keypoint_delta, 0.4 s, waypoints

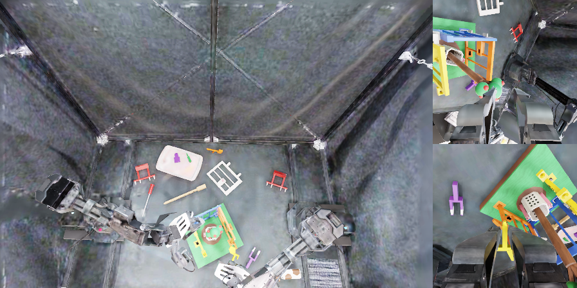R 89 1056 15, -8 93 36, -90 -22 37, 6. L -32 919 137, 72 65 24, 54 -74 41, 24. Camera 1249, 3 90 44, 100 -3 0

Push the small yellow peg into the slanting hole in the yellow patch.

R529446528471467561479471539 L487516481512464516515465554
